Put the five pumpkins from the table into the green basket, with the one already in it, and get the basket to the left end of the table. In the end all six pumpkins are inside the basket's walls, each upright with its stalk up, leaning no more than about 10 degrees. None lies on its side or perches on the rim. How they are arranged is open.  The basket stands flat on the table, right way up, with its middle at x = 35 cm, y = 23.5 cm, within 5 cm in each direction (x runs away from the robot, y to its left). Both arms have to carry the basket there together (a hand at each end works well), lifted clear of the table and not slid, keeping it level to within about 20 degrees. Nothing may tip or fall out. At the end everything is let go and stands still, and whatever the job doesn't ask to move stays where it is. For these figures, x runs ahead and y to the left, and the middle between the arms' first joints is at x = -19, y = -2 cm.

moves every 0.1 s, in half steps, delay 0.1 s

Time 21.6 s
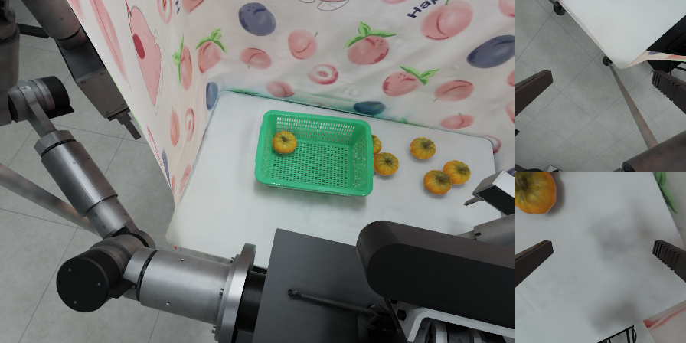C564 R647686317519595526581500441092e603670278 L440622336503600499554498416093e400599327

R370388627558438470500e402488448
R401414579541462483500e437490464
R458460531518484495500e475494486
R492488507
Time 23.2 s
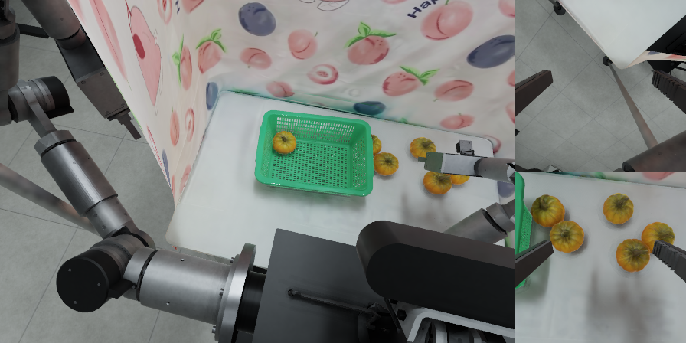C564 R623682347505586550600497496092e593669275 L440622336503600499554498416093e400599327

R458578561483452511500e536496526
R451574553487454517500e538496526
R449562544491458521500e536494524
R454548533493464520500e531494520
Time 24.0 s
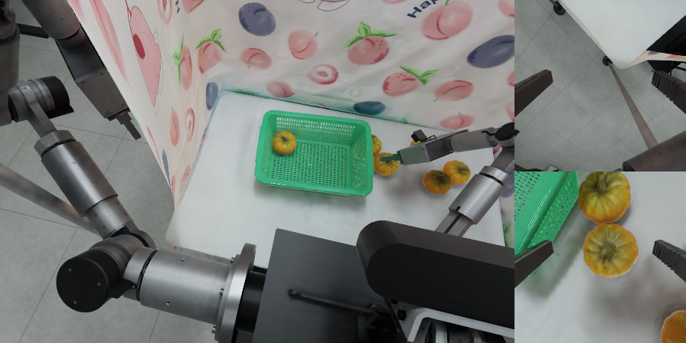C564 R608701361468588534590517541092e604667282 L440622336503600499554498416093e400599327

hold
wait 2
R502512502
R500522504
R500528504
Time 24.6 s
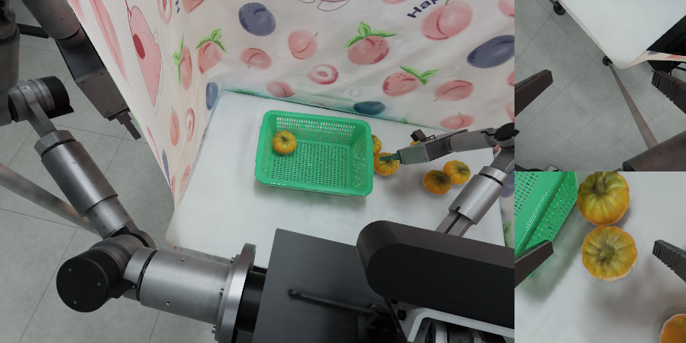C564 R608703362468588535590517541092e604668282 L440622336503600499554498416093e400599327

R500528504
R500518502
R500518500
R500524500
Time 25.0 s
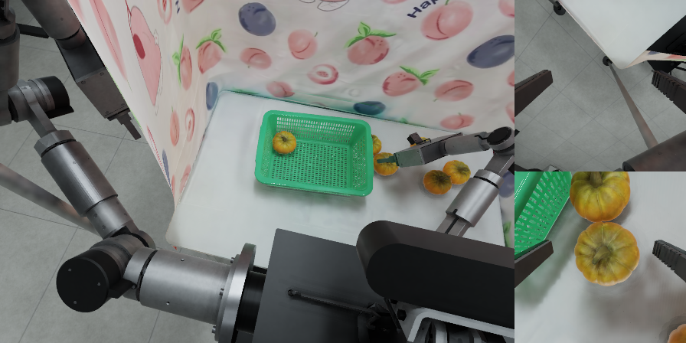C564 R608708362468588535590517541092e604669280 L440622336503600499554498416093e400599327

R500528500
R500516500
R500516498
R498524498
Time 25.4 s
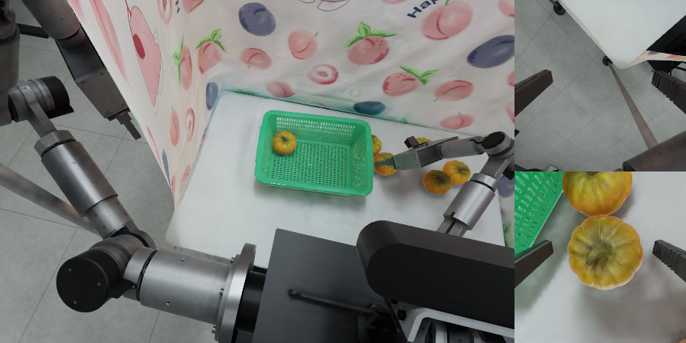C564 R608713362468588535590517541092e604671278 L440622336503600499554498416093e400599327

R498520498
R498516498
R498518498
R498516498
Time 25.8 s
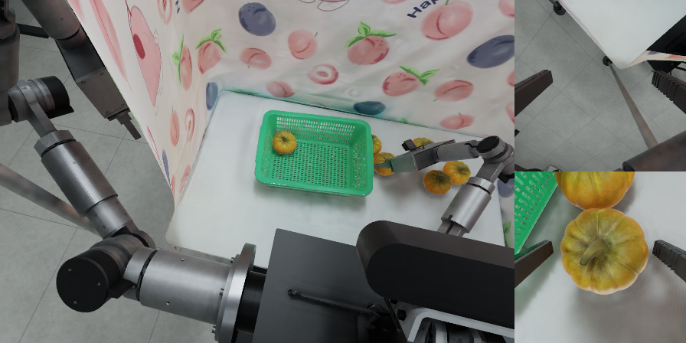C564 R608716362468588535590517541092e603672277 L440622336503600499554498416093e400599327

R498510500
R498504500500500500468
R500500500500500500468
R500500500500500500478
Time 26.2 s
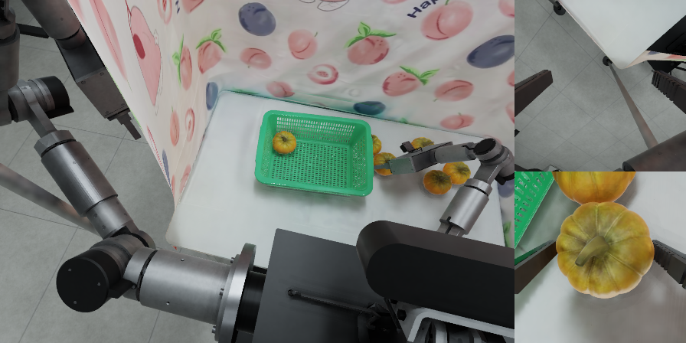C564 R607718362468588534590517541076e603673277 L440622336503600499554498416093e400599327

R500500500500500500486
R500500500500500500486
R500500500500500500486
R500478500
R500456500
R500432502
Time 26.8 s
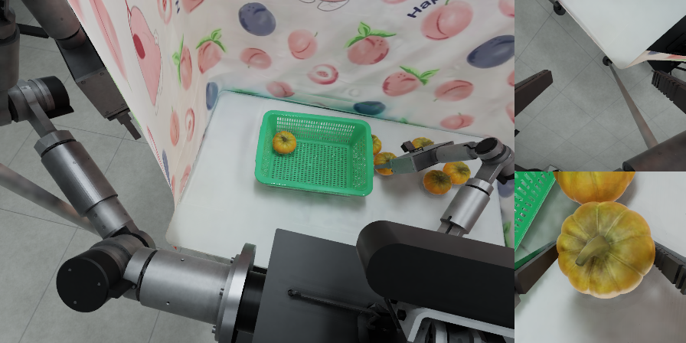C564 R608714362468588535590517541076e603671278 L440622336503600499554498416093e400599327

R500414500
R492404501
R482398501
R468408500
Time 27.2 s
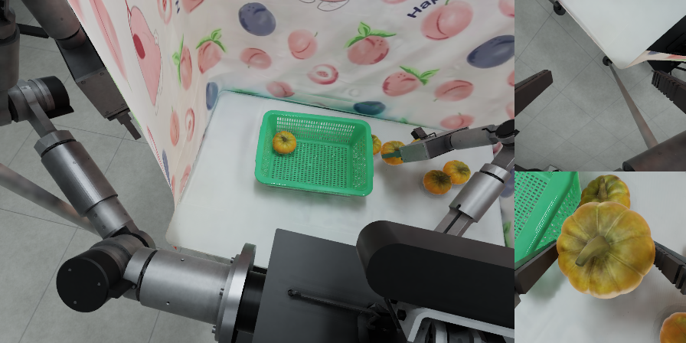C564 R606694362468588534590517541076e603664284 L440622336503600499554498416093e400599327

R460422499
R474458500e501484512
R494490500e510502505
hold
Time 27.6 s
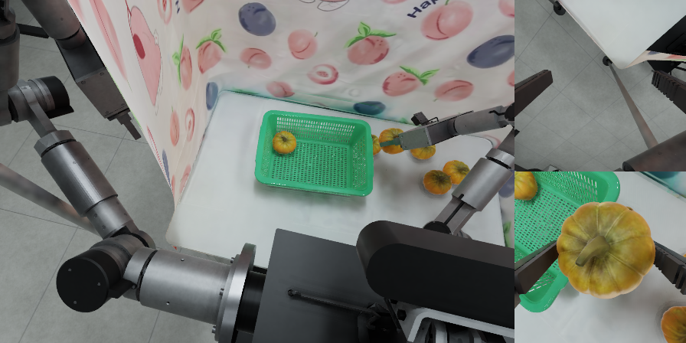C564 R600684362468588535590516541076e602659287 L440622336503600499554498416093e400599327

hold
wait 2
R488498507500498500490e500498502
R451492519504490500490e494494500
R404488531508484497490e484494499
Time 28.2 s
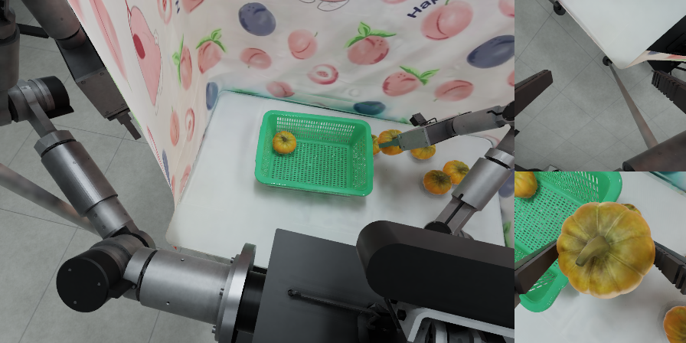C564 R597684363467588534589516543076e601659287 L440622336503600499554498416093e400599327

R360490534510478497490e478490497
R331496523508474499490e476488498
R310508507504474502490e474486498
R309522487500476504490e474486496
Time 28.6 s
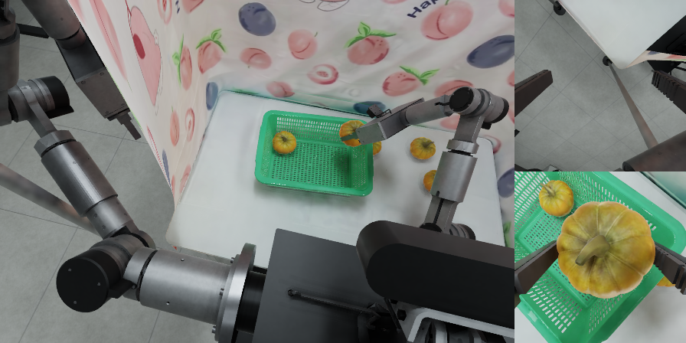C564 R562684368461586532580514559076e597657287 L440622336503600499554498416093e400599327

R322536470496480504490e474488496
R347546462494486502490e476488496
R383546462492492501490e482490495
R417542465492496501490e486492497
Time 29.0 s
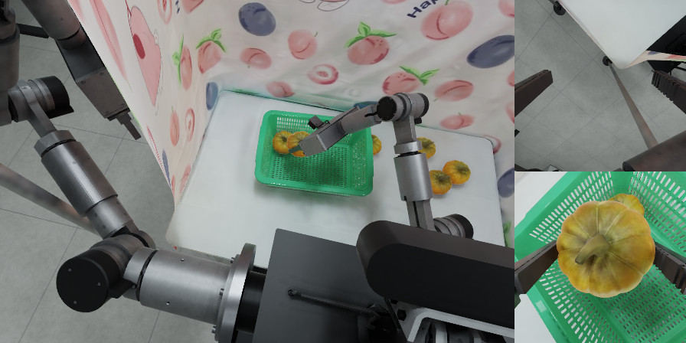C564 R527694360456587523573519566076e592655286 L440622336503600499554498416093e400599327

R454526479e492498497
R483510493e498500498
hold
hold
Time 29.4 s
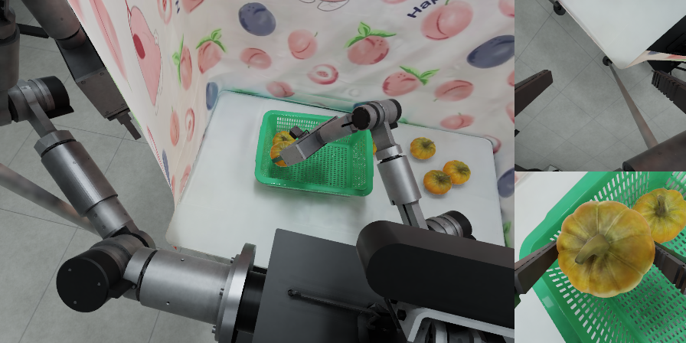C564 R523695358456587522572520566076e591654285 L440622336503600499554498416093e400599327

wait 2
R500512502
R500524502
R502528502
R502528502
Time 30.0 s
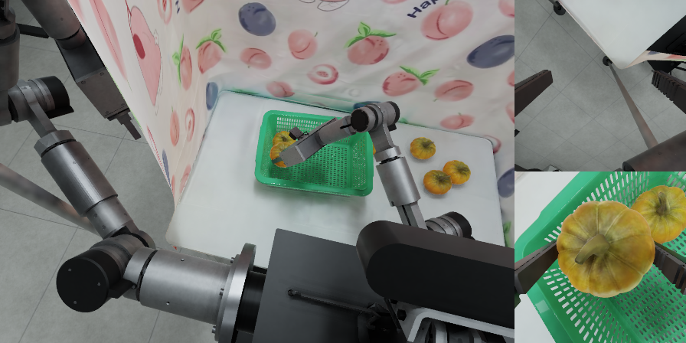C564 R523699359456587523572520566076e591655285 L440622336503600499554498416093e400599327

R502528504500502500490
R500520502
R500518500
R500524500
